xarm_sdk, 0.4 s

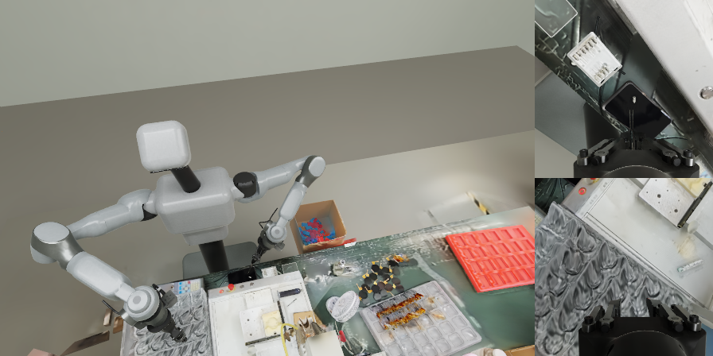R 482 -114 362, 13 15 -98, 77 61 20, 38. L 152 201 123, 3 -40 -92, 75 -60 29, 5. Camera 775 141 1547, -63 14 -77, 22 98 0
right.set_servo_cartesian([481.7, -114.2, 361.6, 168.7, -2.2, 128.7])
right.set_gripper_position(364)
left.set_servo_cartesian([152.1, 201.1, 123.5, 162.7, 16.2, 46.6])
left.set_gripper_position(47)

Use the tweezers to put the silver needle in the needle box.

right.set_servo_cartesian([481.7, -114.5, 361.5, 168.7, -2.2, 128.7])
right.set_gripper_position(379)
left.set_servo_cartesian([159.3, 200.9, 118.0, 163.2, 15.8, 46.8])
left.set_gripper_position(37)
